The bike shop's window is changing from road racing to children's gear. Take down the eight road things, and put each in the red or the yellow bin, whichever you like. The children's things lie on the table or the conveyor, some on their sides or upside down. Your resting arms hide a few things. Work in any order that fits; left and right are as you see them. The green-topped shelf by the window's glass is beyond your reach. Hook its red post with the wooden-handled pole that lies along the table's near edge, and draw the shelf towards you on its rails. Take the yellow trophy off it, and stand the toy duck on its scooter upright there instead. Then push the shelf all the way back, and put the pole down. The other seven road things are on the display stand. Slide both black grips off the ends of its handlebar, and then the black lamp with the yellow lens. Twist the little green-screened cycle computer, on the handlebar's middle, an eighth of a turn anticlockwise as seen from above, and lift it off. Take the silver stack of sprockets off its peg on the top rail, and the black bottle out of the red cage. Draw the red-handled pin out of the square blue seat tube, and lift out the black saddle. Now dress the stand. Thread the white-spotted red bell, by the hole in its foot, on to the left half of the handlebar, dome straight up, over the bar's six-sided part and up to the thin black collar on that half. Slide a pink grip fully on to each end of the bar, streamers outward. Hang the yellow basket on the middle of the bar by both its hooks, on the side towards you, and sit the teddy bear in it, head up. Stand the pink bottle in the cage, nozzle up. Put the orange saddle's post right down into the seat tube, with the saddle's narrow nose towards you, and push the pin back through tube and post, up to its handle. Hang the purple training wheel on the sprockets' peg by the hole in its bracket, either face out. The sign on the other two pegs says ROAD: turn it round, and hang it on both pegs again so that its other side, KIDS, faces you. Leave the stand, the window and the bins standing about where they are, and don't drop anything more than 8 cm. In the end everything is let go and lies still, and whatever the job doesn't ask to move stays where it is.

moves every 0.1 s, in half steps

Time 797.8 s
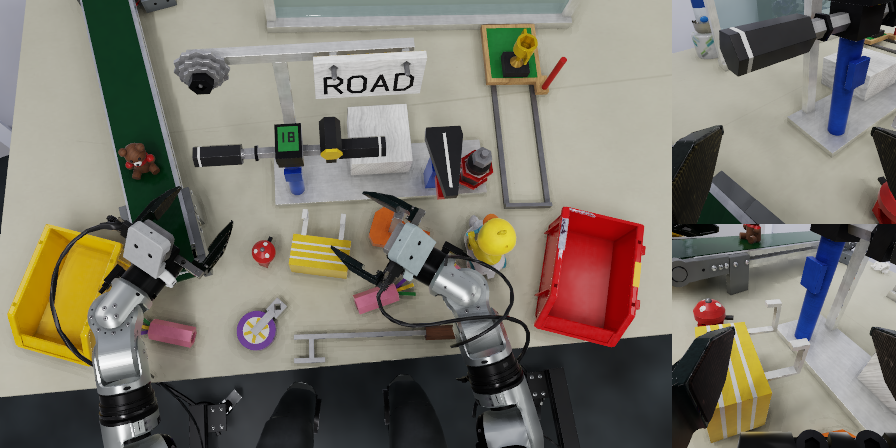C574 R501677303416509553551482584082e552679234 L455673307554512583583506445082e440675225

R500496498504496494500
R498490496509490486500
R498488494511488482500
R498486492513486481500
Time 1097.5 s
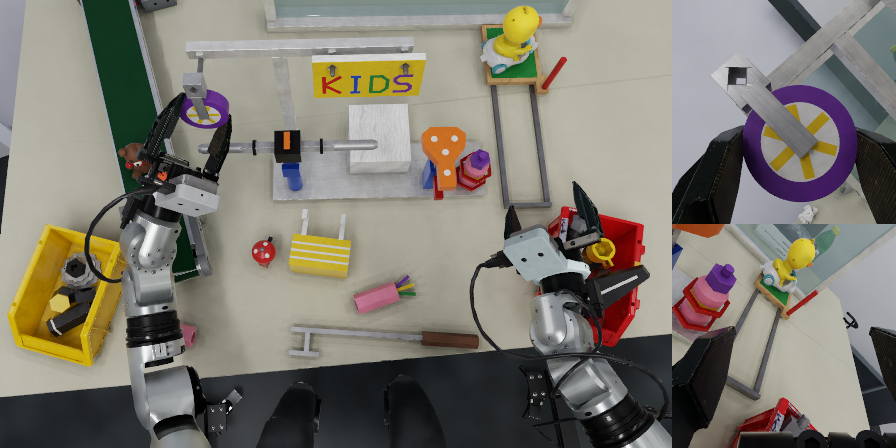C574 R563664307497517598570430514081e578651221 L462639327544463582572569493056e447667246

L508506506
L508508506
L508506506
L510506506
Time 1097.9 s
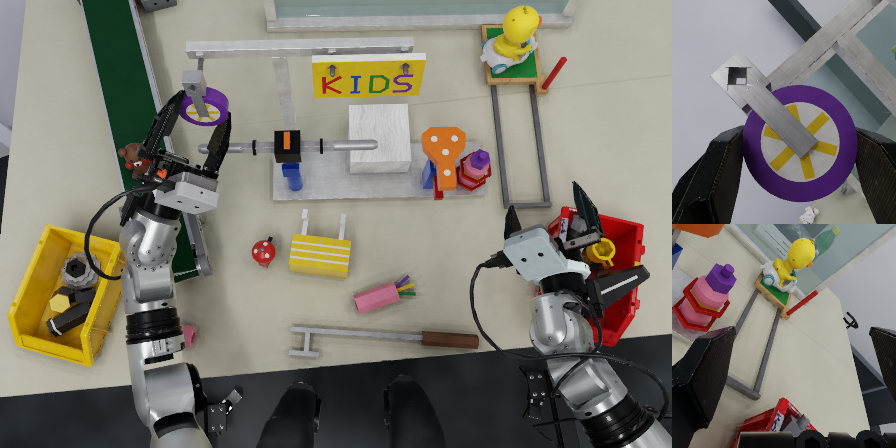C574 R563664307497517598570430514081e578651221 L461639327544463582572569493056e447667247

L510508508
L508510508
L508510510
L508510508
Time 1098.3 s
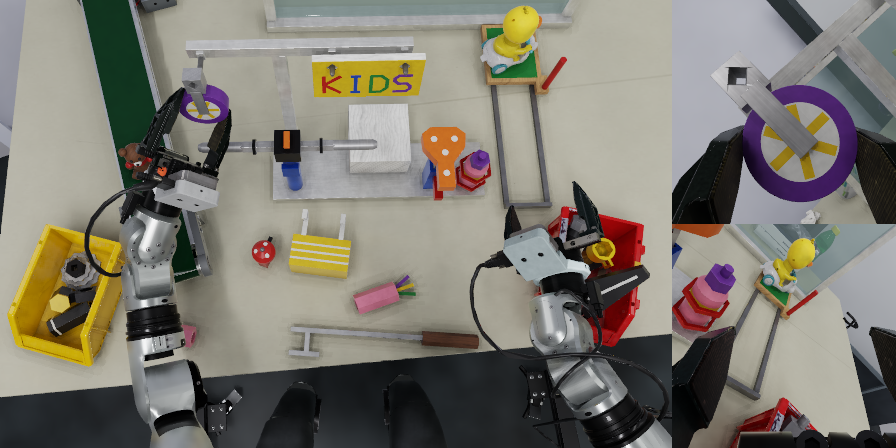C574 R563664307497517598570430514081e578651221 L462638328544462581572569493056e447666248

L508512508
L508512506
L508512506
L508512504494500502490
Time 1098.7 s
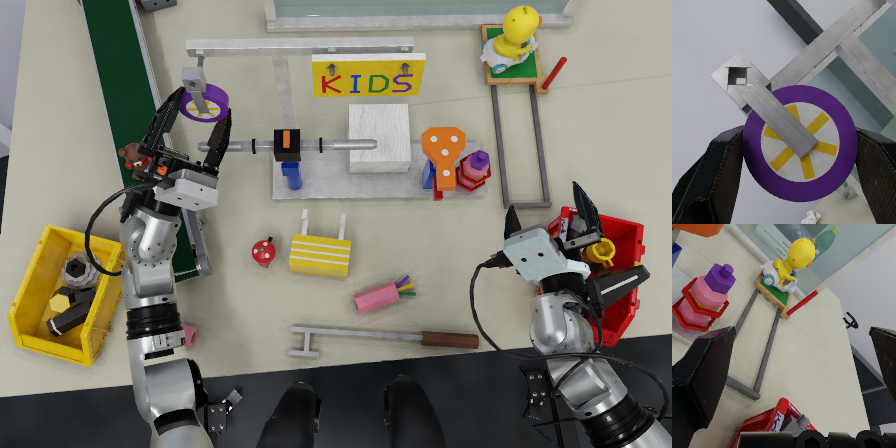C574 R563664307497517598570430514081e578651221 L462638328544462581572569493056e447666248

L508512504494500502490
L508510504496502504490
L506512502
L504510502
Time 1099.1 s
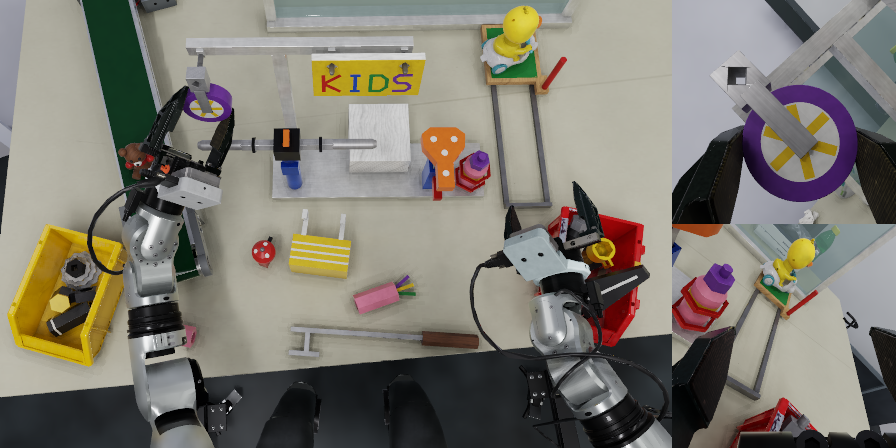C574 R563664307497517598570430514081e578651221 L462639328545463581571570492056e448666248

L500506500
hold
hold
hold
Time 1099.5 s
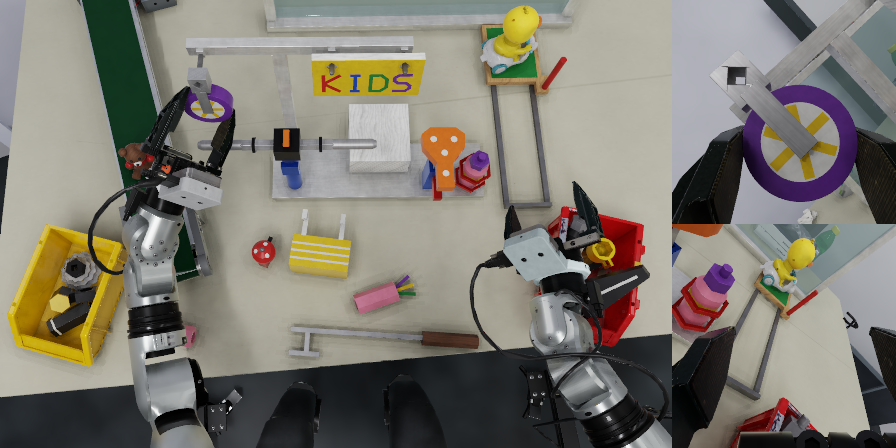C574 R563664307497517598570430514081e578651221 L463639328545464581571570492056e448666248

hold
L498500492
L499498484
L499492478
L499480474
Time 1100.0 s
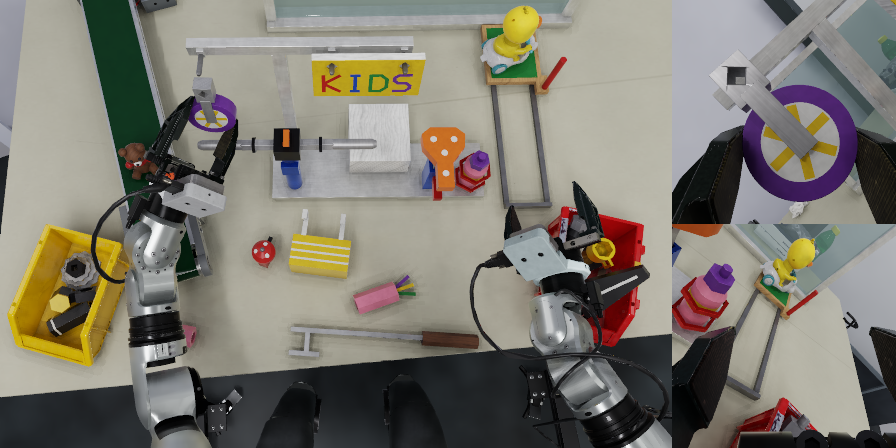C574 R563664307497517598570430514081e578651221 L463643327546468583570571489056e447668245

L497472480508500496490
L495474488508498496490
L494478494508498496490
L492480494508500496490
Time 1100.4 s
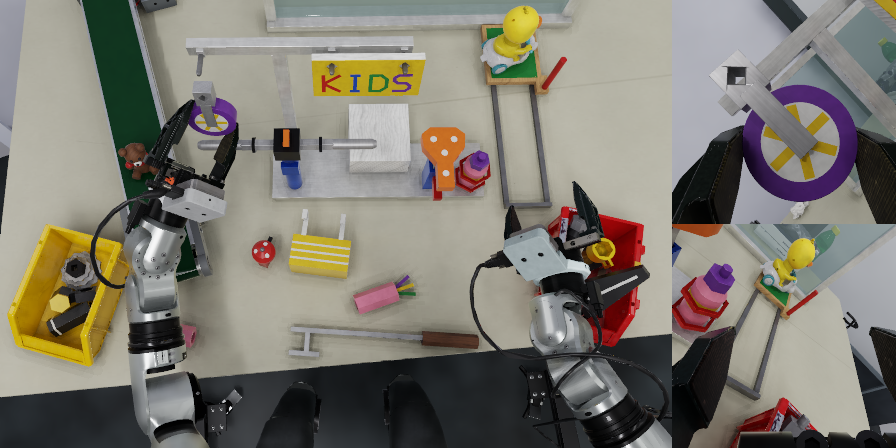C574 R563664307497517598570430514081e578651221 L463642325545468583570571489056e447669244

L492480494508500496490
L494482494508500496490
L494484496506500498490
L496488498
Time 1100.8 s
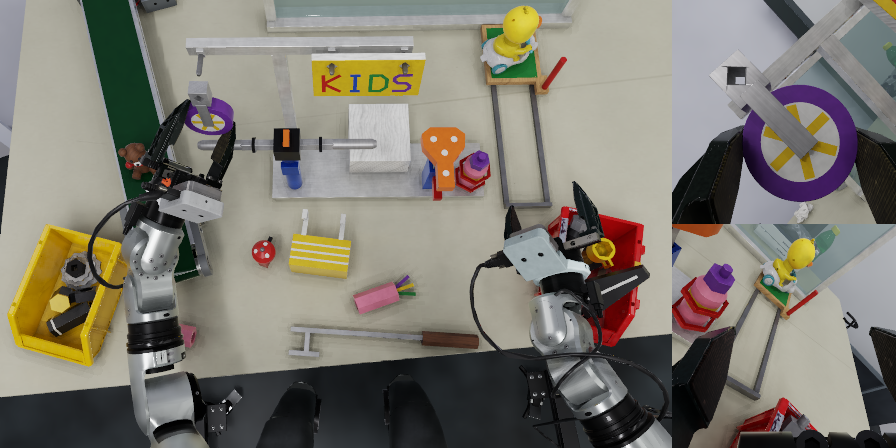C574 R563664307497517598570430514081e578651221 L463640325545465582571570491056e446669244

L498492498
hold
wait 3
L502502504
L500504506
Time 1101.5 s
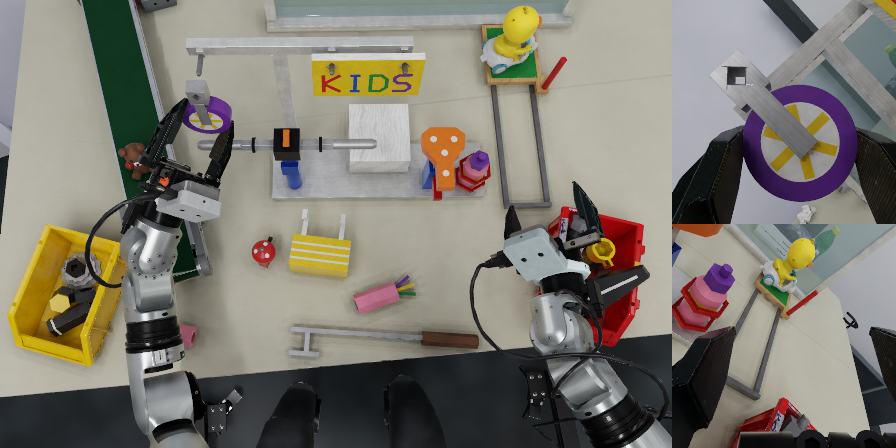C574 R563664307497517598570430514081e578651221 L462639325545464582571570492056e446668244

L500506508
L500510510
L502510510
L502512510
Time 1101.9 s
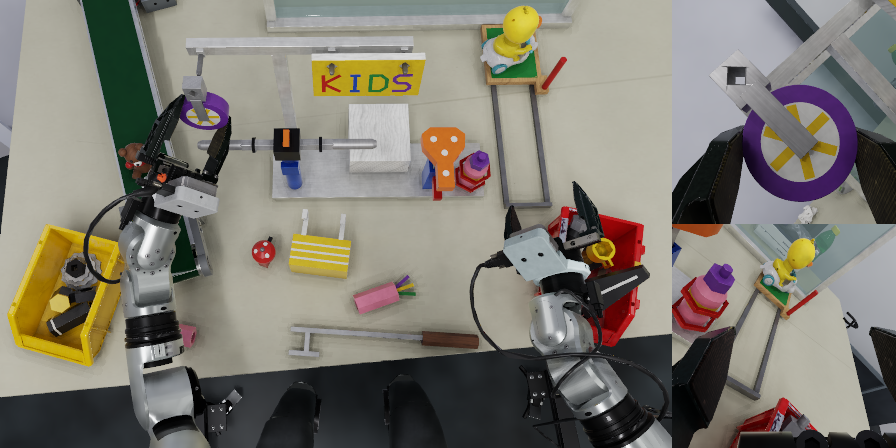C574 R563664307497517598570430514081e578651221 L461639326545464582571570492056e447667246

L504510508
L506508504
L506506502
L506506502
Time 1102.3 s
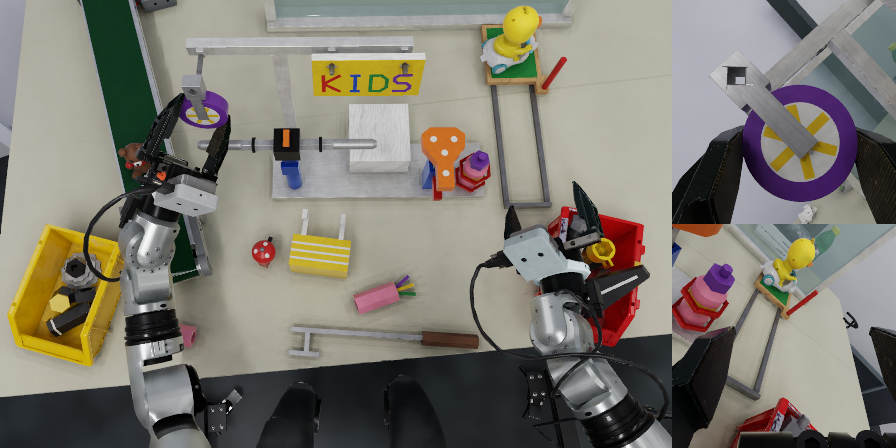C574 R563664307497517598570430514081e578651221 L461640327545464582571570492056e447667246

L506506502
L506506502
L504502500
hold
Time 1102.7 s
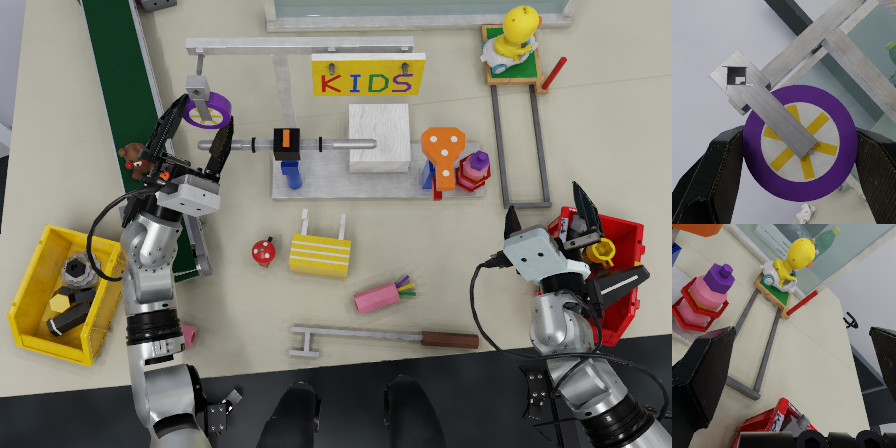C574 R563664307497517598570430514081e578651221 L462640327545464582571570491056e447667246

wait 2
L502500502
L502500506
L500500508
L498504508
L498504508
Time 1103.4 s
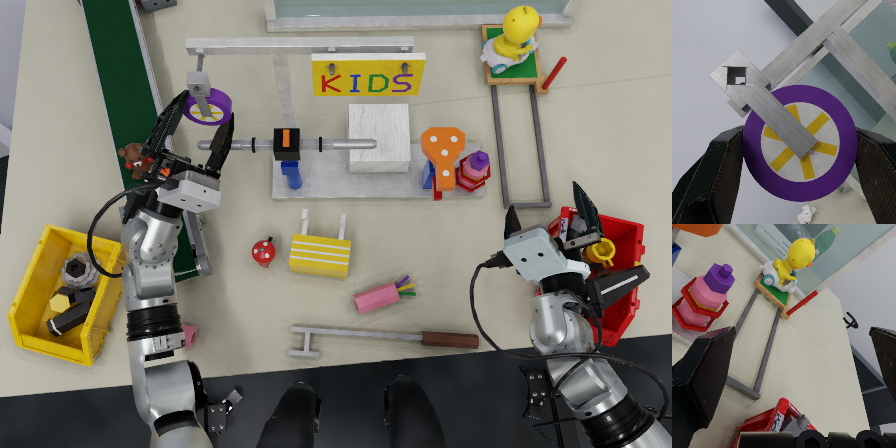C574 R563664307497517598570430514081e578651221 L462640328545464582571570492056e447666247

L500504508
L500502508
L500504508
L500502506
